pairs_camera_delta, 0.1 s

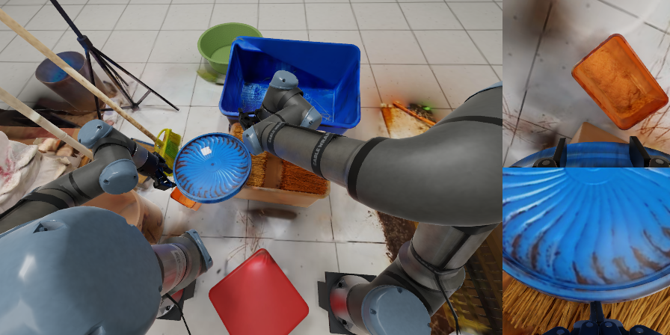R 4 -68 824, -31 59 75, -37 -80 48, 0. L -298 42 770, 28 40 87, -35 -80 48, 60. Camera 1015, -3 -45 -89

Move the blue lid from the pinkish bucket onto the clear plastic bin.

R: position x=+18 y=-5 z=-1 rotation rx=-0.1 ry=+0.0 rz=+1.2 | L: position x=+19 y=-10 z=+4 rotation rx=+0.0 ry=+1.1 rz=+1.1 grip=-1
